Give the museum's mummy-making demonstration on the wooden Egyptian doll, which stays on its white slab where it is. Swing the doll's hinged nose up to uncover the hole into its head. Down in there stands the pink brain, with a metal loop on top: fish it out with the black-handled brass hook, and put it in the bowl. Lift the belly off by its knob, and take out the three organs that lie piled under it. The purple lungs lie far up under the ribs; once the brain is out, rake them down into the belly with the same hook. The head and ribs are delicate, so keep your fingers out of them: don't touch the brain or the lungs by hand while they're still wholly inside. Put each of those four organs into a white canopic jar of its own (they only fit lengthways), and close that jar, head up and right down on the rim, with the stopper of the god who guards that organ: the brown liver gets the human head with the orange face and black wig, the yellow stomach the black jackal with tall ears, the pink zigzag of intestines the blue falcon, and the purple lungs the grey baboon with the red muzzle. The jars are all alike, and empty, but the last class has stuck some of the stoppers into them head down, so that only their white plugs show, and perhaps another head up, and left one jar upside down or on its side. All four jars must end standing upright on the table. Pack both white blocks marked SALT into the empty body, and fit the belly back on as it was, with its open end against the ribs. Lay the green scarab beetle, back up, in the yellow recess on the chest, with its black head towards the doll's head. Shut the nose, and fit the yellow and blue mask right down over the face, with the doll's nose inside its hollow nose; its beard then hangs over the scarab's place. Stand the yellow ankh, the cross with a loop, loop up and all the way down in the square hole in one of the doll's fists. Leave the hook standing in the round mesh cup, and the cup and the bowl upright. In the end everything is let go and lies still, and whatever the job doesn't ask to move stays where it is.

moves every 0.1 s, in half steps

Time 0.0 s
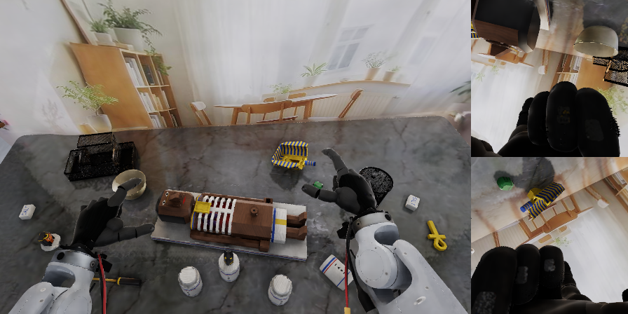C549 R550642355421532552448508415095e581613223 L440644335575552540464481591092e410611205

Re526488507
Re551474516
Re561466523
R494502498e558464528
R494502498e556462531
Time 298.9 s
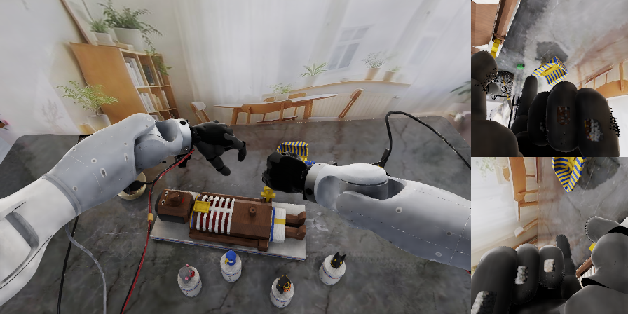C549 R528640359512587547581519444033e604578263 L495639367543582461558509581043e416585284

R524500511492530521500
R526498512493530522500
R526498512494530520500
R526500512493532519500
R521498511494532520500
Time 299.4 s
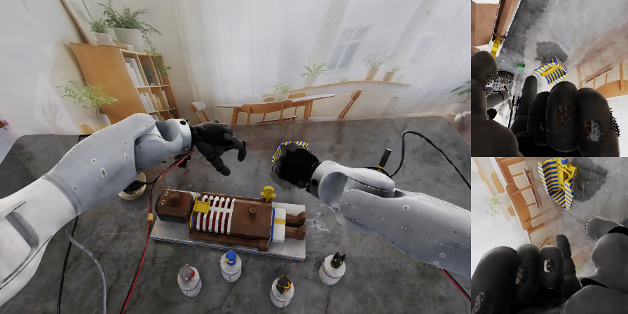C549 R534640362508592539557528423033e604581261 L495639367543582461558509581043e416585284

R520498510494530520500
R520500510493530522500
R523498512494530520500
R523498512493530519500
R523498512493530522500
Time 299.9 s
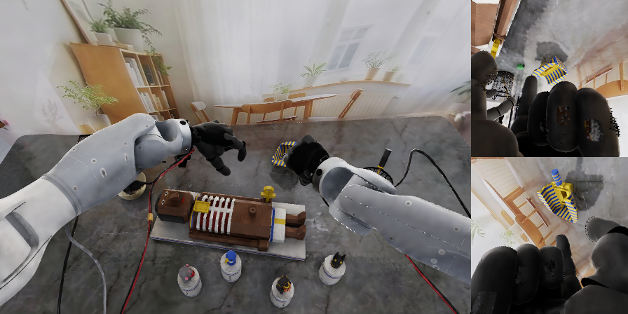C549 R540640365501595532531530410033e603583260 L495639367543582461558509581043e416585284

R522496514494530520500
R525500513493532519500
R522498514493532522500
R523500512493530522500
R523502512494530520500
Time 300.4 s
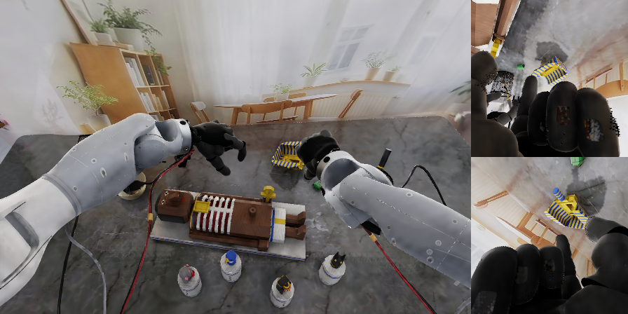C549 R546640368490596527496527404033e601587259 L495639367543582461558509581043e416585284

R523510512494532520500
R520518513493530522500
R523530512492530521500
R525536513493532519500
R523546512494532520500
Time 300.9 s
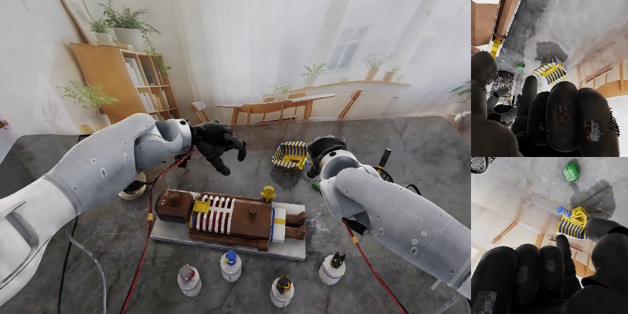C549 R552646371482595526468519407033e596592260 L495639367543582461558509581043e416585284

R523552512493532522500
R522552510493528519500
R520544510495524516500
R516536508496520514500
R510520504497512508500
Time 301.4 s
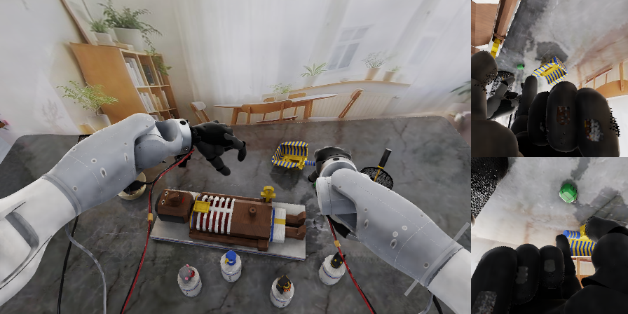C549 R557658374473592527444508417033e589598261 L495639367543582461558509581043e416585284

R508514503498510506500
R507514504497510508500
R507516504497510508500
R507512504498508506500
R507512504498508506500
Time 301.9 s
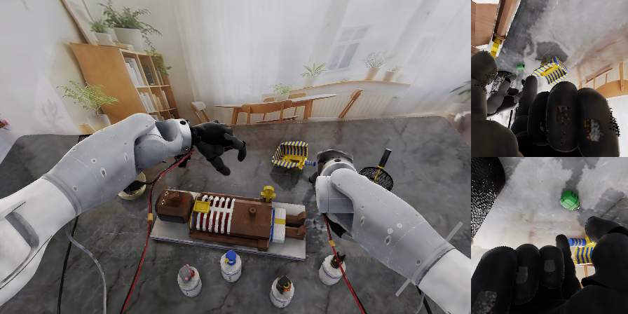C549 R559661375470591527438503422033e586600262 L495639367543582461558509581043e416585284

R507512504498508506500
R505514503498508506500
R503510502498506503500
R502504501
hold
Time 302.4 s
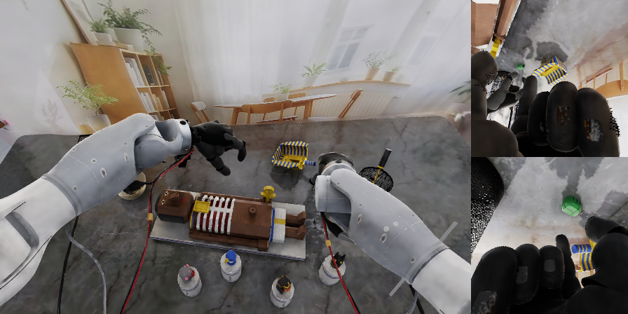C549 R560664375469591528434500425033e584601262 L495639367543582461558509581043e416585284

R501496503
R501496503
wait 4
R500514500
R503528499
R502526497
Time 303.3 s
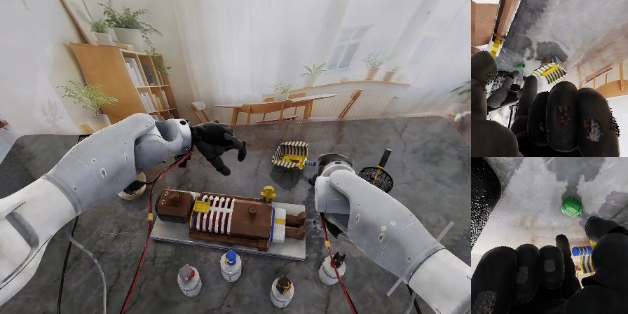C549 R560666376469591528434500425033e583601263 L495639367543582461558509581043e416585284

R500524496
R498522499
R499524497
R499522497
R499520497
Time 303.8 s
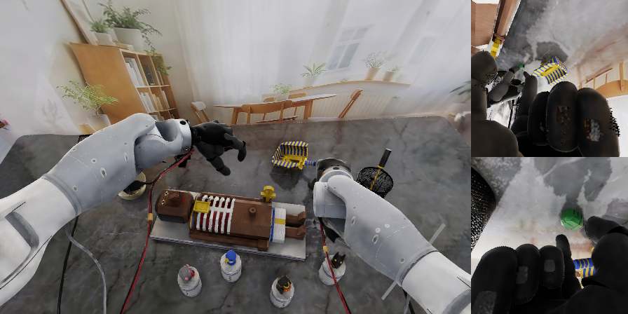C549 R560671375469591528434500425033e580602263 L495639367543582461558509581043e416585284

R499516497
R501514498
R501514498
R499512497500500500485
R499508497500500500485
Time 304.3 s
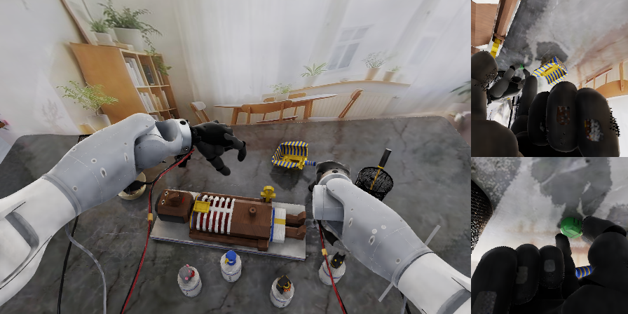C549 R560674375469591528434500425024e579603263 L495639367543582461558509581043e416585284

R498506499500500500475
R498504499500500500481
R499502497500500500487
R499502497500500500487
R499502497500500500487
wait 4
R501494498 L484500485501498498500
R500484500 L467500470501494498500
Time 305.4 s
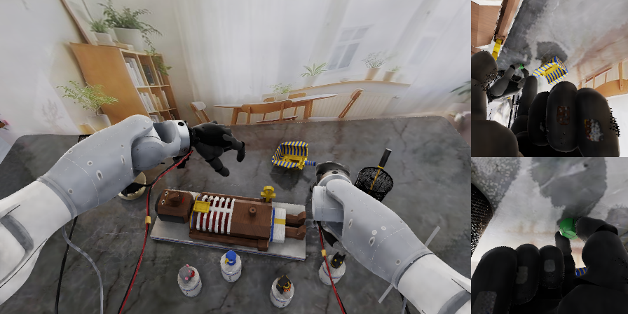C549 R560674375469591528434500425017e580603263 L493639365544582462556508582043e413585283

R501456503 L459502464503494499500
R498430503 L464500463504496498500
R499434509 L477500473
R478440512504494500490 L474502474501496498500
R462442511503492499490 L471498472504494498500
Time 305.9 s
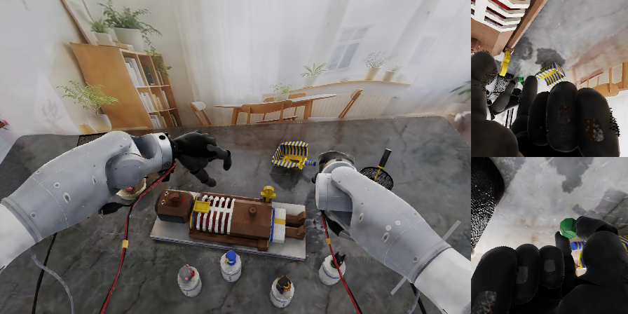C549 R559663375468591527434500425017e585600262 L485639359546582466553505584043e402587275

R463448514504492500490 L471500474
R454460516504490500490 L477500476501496498500
R443470516504488500490 L477498476
R426468519506486502490 L472500473503496499500
R454478513503492502490 L484500485
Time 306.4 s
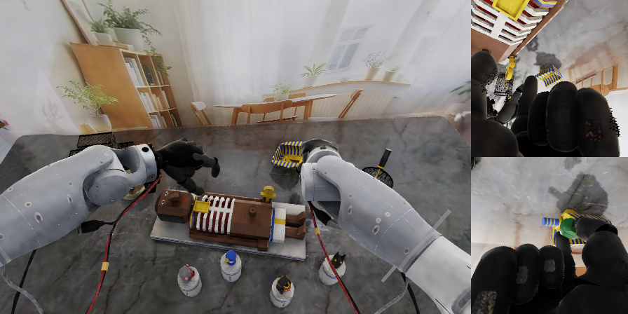C549 R547654378465590527441501419017e583599266 L478639353548582470550503587043e394586268

R452484508502492501490 L485500483501498498500
R439484506503488499490 L478498479501496498500
R420480506506484502490 L470502473503494499500
R450484504504490500490 L483500482
R452490498504492500490 L485500483
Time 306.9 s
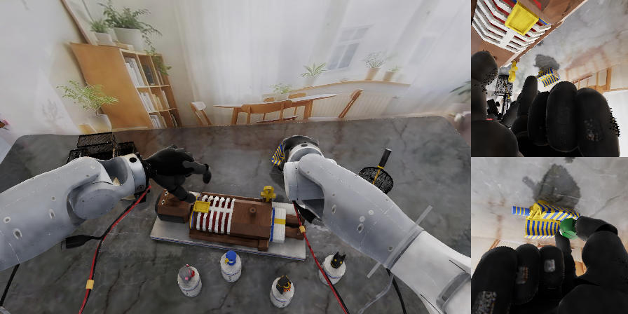C549 R533651378462589526449503414017e579599269 L473639348550582473547501588043e388585262

R440494493504488500490 L480498480501496498500
R419494489503484502490 L471500474503494499500
R450496492502492501490 L483502482
R452494490504492500490 L483500482501498498500
R443494485504488500490 L478498479501496498500
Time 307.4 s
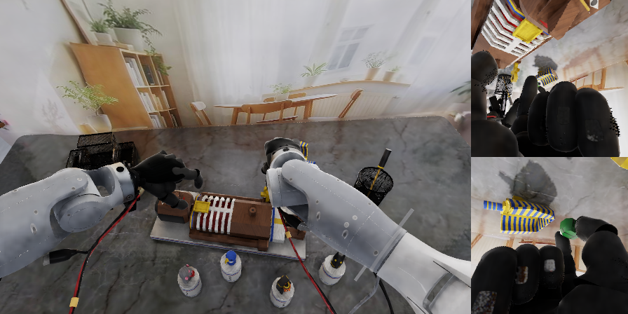C549 R519650376459588524456504410017e575600269 L468639343551582476544499590043e384583256

R422496477503484502490 L471502474503496499500
R452496486504490500490 L485500483
R454498483504492500490 L483502482500498500500
R444498476504490500490 L478498479501496498500
R424498466503486502490 L471500474503494499500
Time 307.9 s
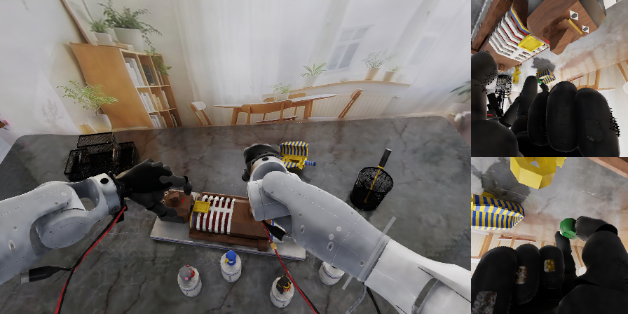C549 R505650370456587523465507407017e572602269 L463639338553582479541497591043e379580251

R454496480502492501490 L482502484
R457496478502492501490 L483502482500498500500
R448496469504490500490e485516486 L478498479501496498500
R431498456504486500490e479520484 L471500474501496498500
R456502469501492503490 L485502483
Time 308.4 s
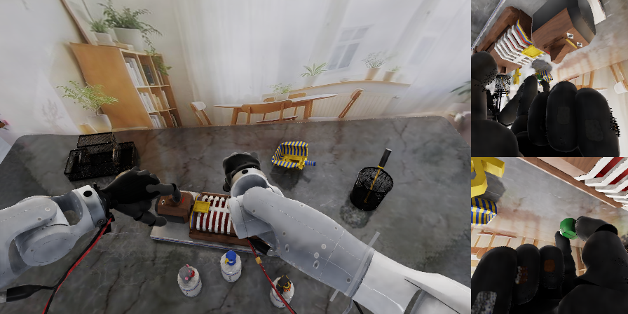C549 R493650363454586521473508404017e569605267 L457639333554582482538495592043e375576245

R462498471502494501490 L484502485503496499500
R453496463503492502490 L478498479
R439498454503488502490 L472502473500496500500
R460498470502492501490 L483502482
R468496475502494501490 L488502485500498500500
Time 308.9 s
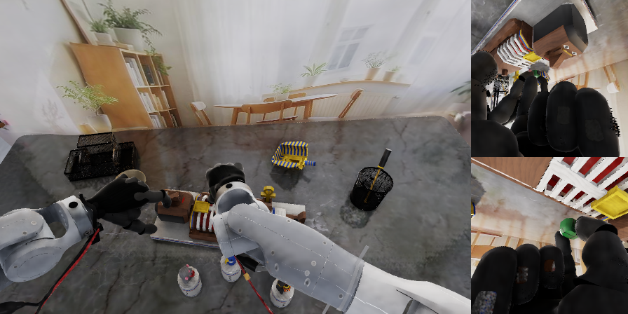C549 R483650355452585519478510403017e566607265 L453639329555582485535493593043e373572241

R472496477504494500490 L488500485
R468498475502494501490e486514484 L486502484501498498500
R475498479502496501490e486512484 L489502488
R479496484 L492502490
R485496490502496501490 L494500491
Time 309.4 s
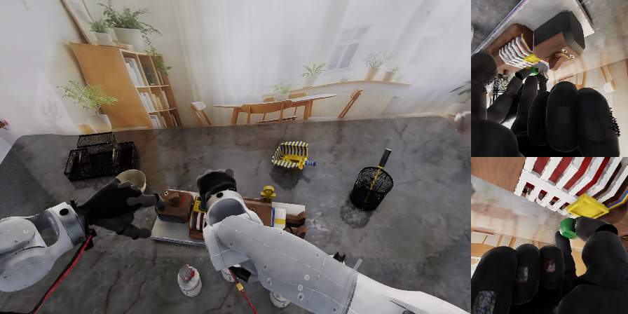C549 R478650350451585519481511402017e564609262 L450639327556582486534492594043e372570239

R485496490 L495500492500498500500
R488498490 L495502492
R486498489 L495502492
R483496489502496501490e490510486 L493502493
R489496495e491508487 L496500495
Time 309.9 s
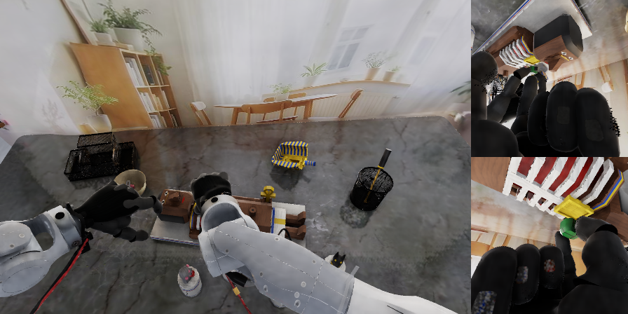C549 R475650347450585518484512402017e563610261 L449639326556582487533492594043e371568238

R497498498
R499496502
R499496502
R499496502
R499494502
R499496502
hold
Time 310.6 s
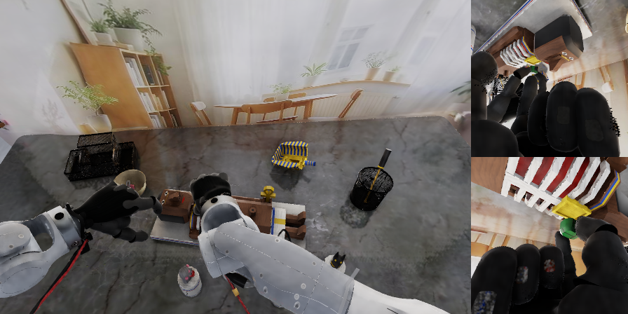C549 R474650347450585518484511402017e563610260 L449639325556582487533492594043e371568238

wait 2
R502508504498504496490
R505516503497506493490
R500518500499502494490
R497518498
R498514499
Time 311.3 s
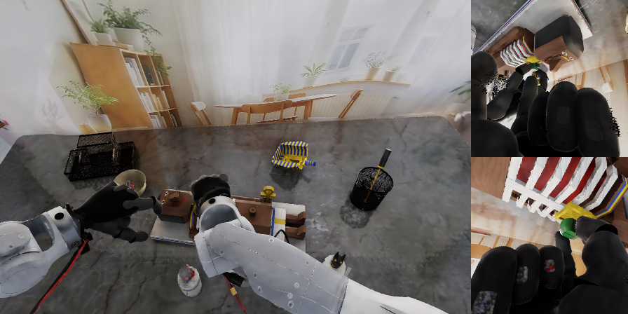C549 R475653348453586519482511402017e561611261 L449639325556582487533492594043e371568238

R500512496e491510485
R499510494e490510482
R499510494
R500506496497502501514
R501502498498500499512
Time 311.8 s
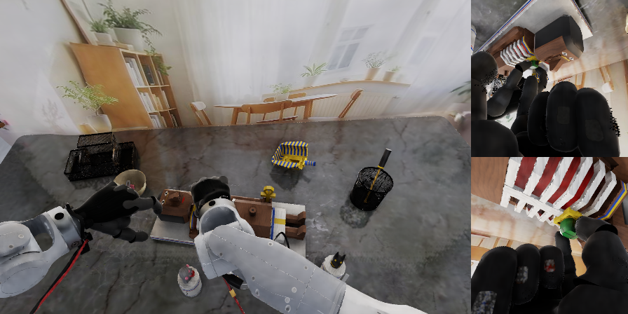C549 R475654347453586518482511402019e560612259 L449639325556582487533492594043e371568238

R501502498500500500508
hold
hold
hold
R500494500500500500506
R500486500500500500506
